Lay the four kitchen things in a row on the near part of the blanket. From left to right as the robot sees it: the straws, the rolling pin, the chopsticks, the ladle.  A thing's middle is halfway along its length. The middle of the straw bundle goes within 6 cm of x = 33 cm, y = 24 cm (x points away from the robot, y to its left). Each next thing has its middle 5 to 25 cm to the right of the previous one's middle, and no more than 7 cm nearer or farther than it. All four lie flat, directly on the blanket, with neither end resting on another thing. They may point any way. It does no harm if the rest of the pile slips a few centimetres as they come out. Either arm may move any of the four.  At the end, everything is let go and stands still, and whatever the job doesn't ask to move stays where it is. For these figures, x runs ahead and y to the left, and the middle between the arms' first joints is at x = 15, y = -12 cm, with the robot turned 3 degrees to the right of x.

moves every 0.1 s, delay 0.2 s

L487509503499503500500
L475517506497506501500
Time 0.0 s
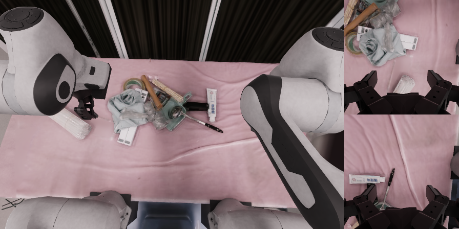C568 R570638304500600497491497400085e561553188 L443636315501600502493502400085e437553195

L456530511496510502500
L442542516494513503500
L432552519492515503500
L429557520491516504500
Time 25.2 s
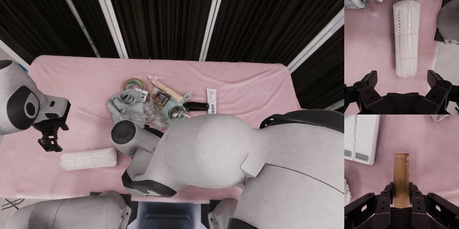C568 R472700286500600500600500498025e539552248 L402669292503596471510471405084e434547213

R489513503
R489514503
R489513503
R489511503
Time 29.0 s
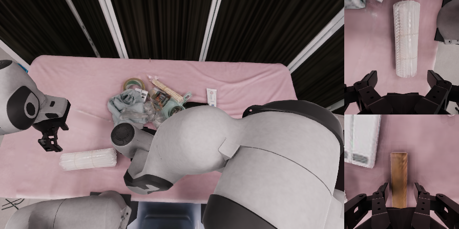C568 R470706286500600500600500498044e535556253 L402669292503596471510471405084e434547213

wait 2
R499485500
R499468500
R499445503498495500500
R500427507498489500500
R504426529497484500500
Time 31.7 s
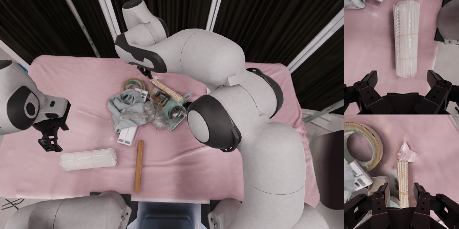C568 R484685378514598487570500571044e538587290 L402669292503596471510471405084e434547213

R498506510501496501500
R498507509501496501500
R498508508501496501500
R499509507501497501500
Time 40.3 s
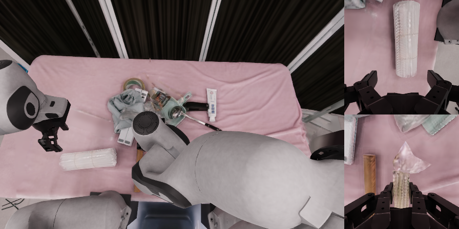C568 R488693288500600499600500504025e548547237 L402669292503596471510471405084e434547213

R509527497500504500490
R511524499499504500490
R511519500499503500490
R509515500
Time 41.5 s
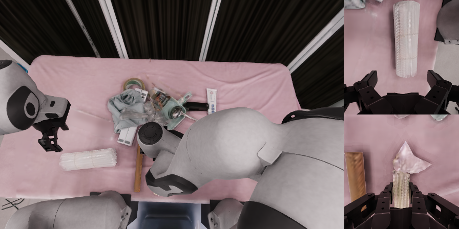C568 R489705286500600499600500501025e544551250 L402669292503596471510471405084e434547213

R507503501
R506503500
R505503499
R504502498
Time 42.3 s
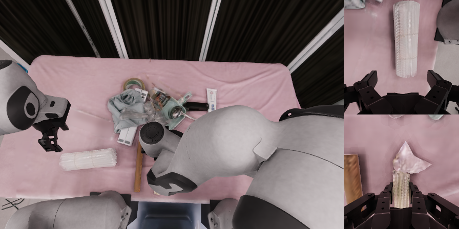C568 R490707286500600499600500499025e544552251 L402669292503596471510471405084e434547213

hold
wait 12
R501499500501500500523
R501499499500500500523
R501500499500501500523
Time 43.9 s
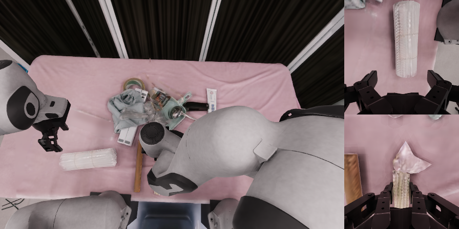C568 R490707286500600500600500499025e544552250 L402669292503596471510471405084e434547213

R501500499500501500516
R501500499500501500505
hold
hold
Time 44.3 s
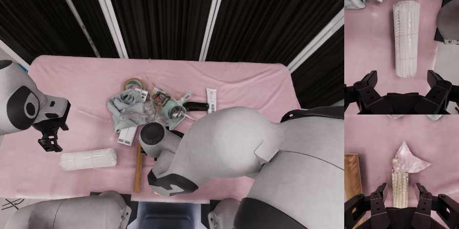C568 R490706286500600500600500499048e544552250 L402669292503596471510471405084e434547213

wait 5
R500484500
R500468500
R502447501499489499500
R507432504499478498500
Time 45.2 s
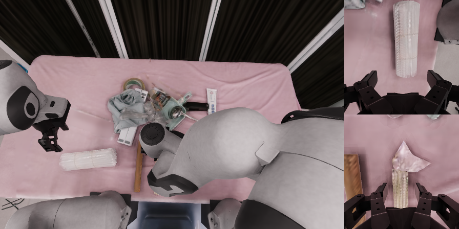C568 R489705286499600500600501497048e545551247 L402669292503596471510471405084e434547213

R520429516500470497500
R528431525500466498500
R538451537498465498496
R545470546496465499500
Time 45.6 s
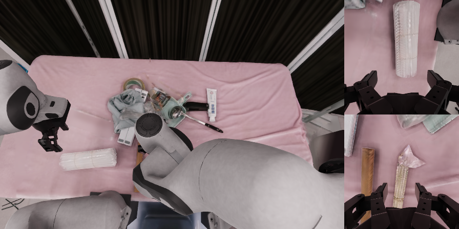C568 R491689287501600499599499516048e550546231 L402669292503596471510471405084e434547213

R548488552494465499494
R549500555493464498500
R549504557494463497500
R547507558494463497500
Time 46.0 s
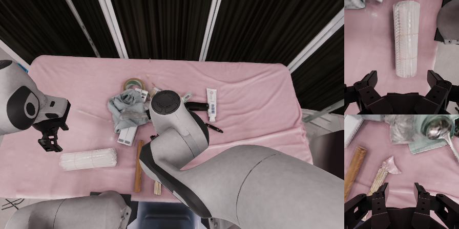C568 R502677297502600501589498545044e557545220 L402669292503596471510471405084e434547213

R546510558493463497500
R546513559493463497500
R541524552493466497500
R535535544493469497500
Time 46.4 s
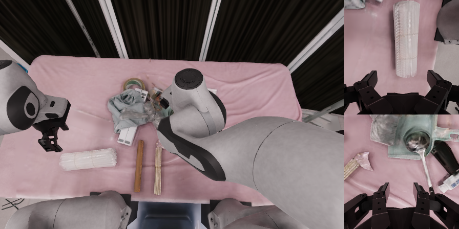C568 R518677312505600501568496573042e558545227 L402669292503596471510471405084e434547213

R522541530494478498500
R511543520496486499500
R504533513497492499500
R502521510498494499500
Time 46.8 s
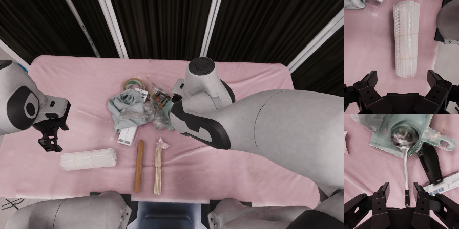C568 R530683324507600498543498590042e558546239 L402669292503596471510471405084e434547213

R502511511498496499500
R503505511499496500500
R503504511499497500500
R503505510498497500500
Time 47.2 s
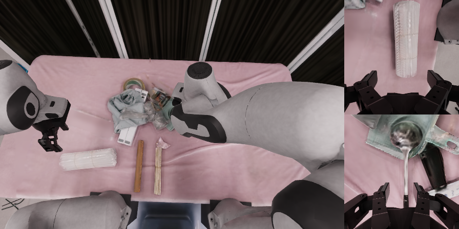C568 R530689325508600497540499591042e557548245 L402669292503596471510471405084e434547213

R504506508498497500500
R504507506
R503506503
R501503501
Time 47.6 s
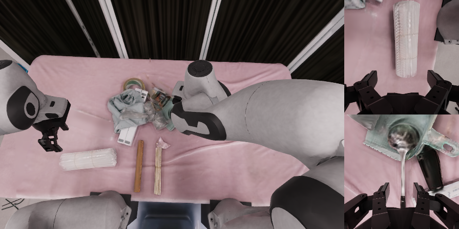C568 R530689327508600498538499592042e557548246 L402669292503596471510471405084e434547213

hold
R499497499
R500496498
R500497497
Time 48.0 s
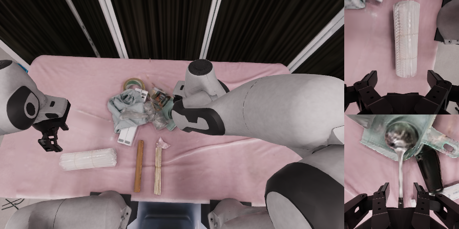C568 R531691328508600496538501593042e556549249 L402669292503596471510471405084e434547213

R500497497
R500497497
R500497498
R500497498
R500497498
R500497498
R499498497
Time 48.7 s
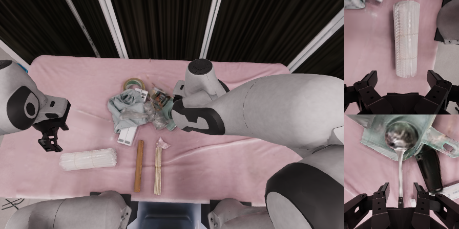C568 R531690328508600496538501593042e556549249 L402669292503596471510471405084e434547213

R499499497
R499501497
R499501497
R499501498
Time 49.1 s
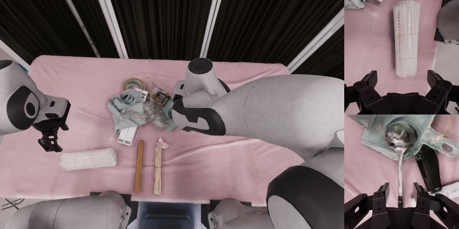C568 R531689328508600496538500593042e557549248 L402669292503596471510471405084e434547213

hold
hold
hold
hold
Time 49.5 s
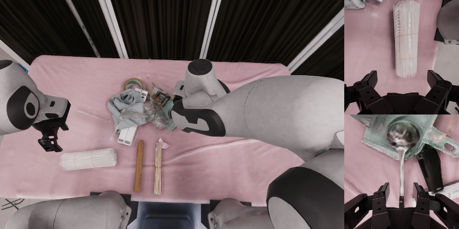C568 R531690327508600496537501593042e556549248 L402669292503596471510471405084e434547213

R501512500
R502523498
R503535498
R503544500
R503544503
R503540505
R502529507
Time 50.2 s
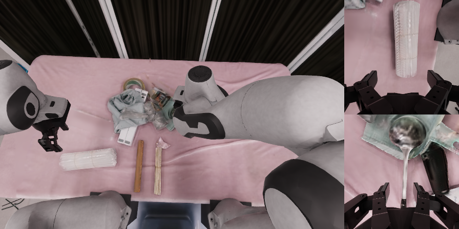C568 R531694325508600497536500593042e556550250 L402669292503596471510471405084e434547213

R502518508500503500500
R501511509501503500500
R500507510501503499500
R500506510
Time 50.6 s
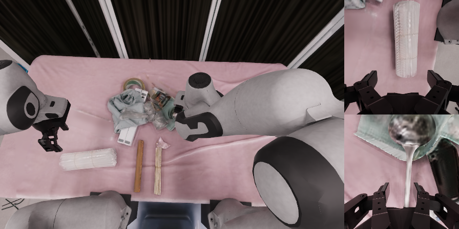C568 R532702324508600496536501593042e555552257 L402669292503596471510471405084e434547213

R500507510
R500507509
R499507507
R498506504500500500460
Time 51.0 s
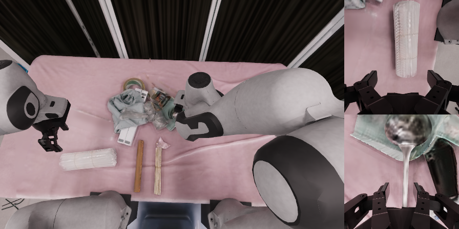C568 R532702325508600496537500593042e555552257 L402669292503596471510471405084e434547213

R498504501500500500460
R498501500500500500460
R500498499500500500473
R501497499500500500487
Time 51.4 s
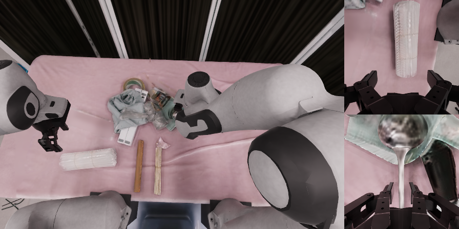C568 R532705326509600496538500592020e555554260 L402669292503596471510471405084e434547213

R501497499500500500493
R501497499500500500493
R501497499500500500493
R501497499
R501497499
R501497499
R501497499
R501485499
R501473499
R500462494500505500493
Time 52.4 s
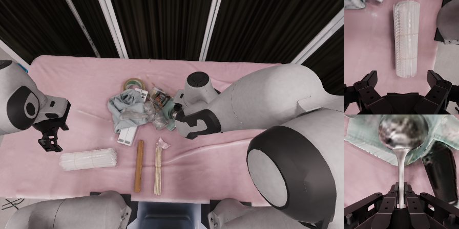C568 R532705327508600496538500592007e555554260 L402669292503596471510471405084e434547213

R499454488500510501493
R495457478500517501493
R494463468499522501493
R493475458499525501493
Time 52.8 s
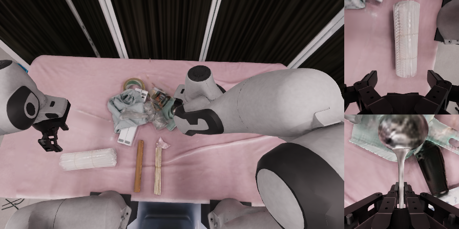C568 R532698328509600497541499591007e556551255 L402669292503596471510471405084e434547213

R492484453499526501493
R491492451499526501493
R491496450499526501493
R491497450499527501493
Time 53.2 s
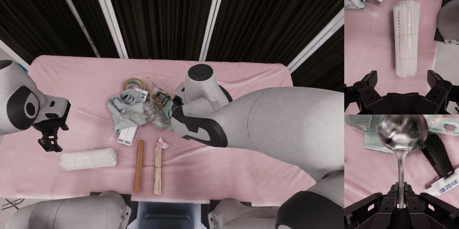C568 R530688321508600495561499579007e557547243 L402669292503596471510471405084e434547213

R491498451499527501493
R491497452500527501493
R492497453500527501493
R492498453501527501493
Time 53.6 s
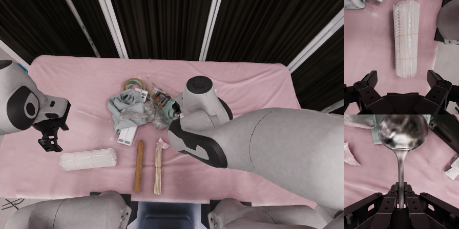C568 R527688307506600492582499558007e557545233 L402669292503596471510471405084e434547213

R493499454501527501493
R493504455501526501493
R493508457501526501493
R494517463501527501493
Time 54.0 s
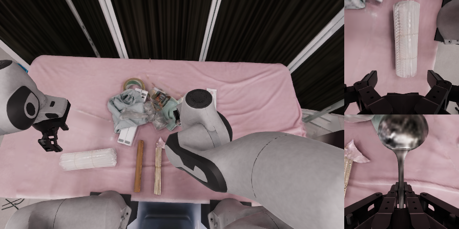C568 R525688297504599491593500537007e558545225 L402669292503596471510471405084e434547213

R495523469502526501493
R498520478502519501493
R499522485501512501493
R498523491500508501493
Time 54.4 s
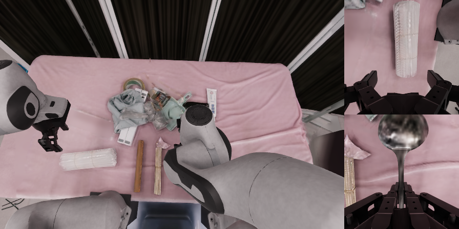C568 R522692285501600491600500509007e558545220 L402669292503596471510471405084e434547213

R497525494499506501493
R496525494499504501493
R496524494498504501493
R496519495498503500493
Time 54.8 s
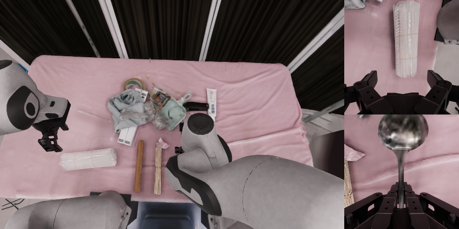C568 R523696283501600492600500501007e557545222 L402669292503596471510471405084e434547213

R496517495
R496515497
R496515499
R497516500
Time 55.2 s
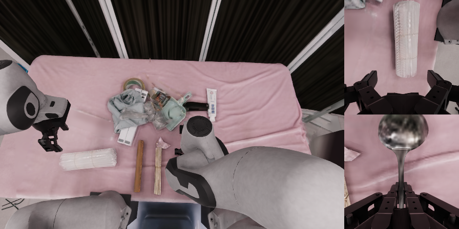C568 R523700282501600491600499499007e555545229 L402669292503596471510471405084e434547213

R497514500
R497512500
R497509500
R497507501
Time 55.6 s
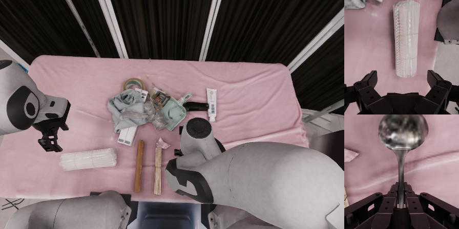C568 R522702282500600491600500499007e554546232 L402669292503596471510471405084e434547213

R497506502
R498506502
R498506501
R499505501
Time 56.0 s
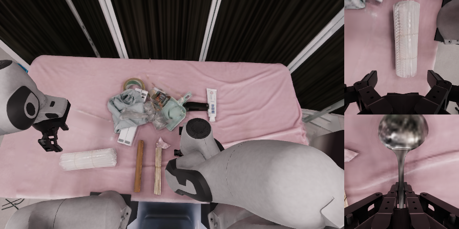C568 R522703282500600491600500499007e553546233 L402669292503596471510471405084e434547213

R500503501
hold
hold
hold
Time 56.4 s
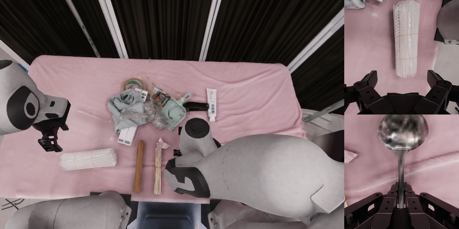C568 R522704282500600490600500498007e553546236 L402669292503596471510471405084e434547213

hold
hold
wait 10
R501500498
R501500497
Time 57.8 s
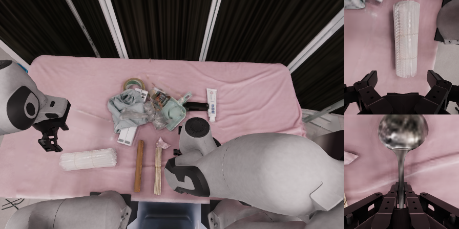C568 R522704282500600491600500498007e553546236 L402669292503596471510471405084e434547213

R501501497
R501500497
hold
hold
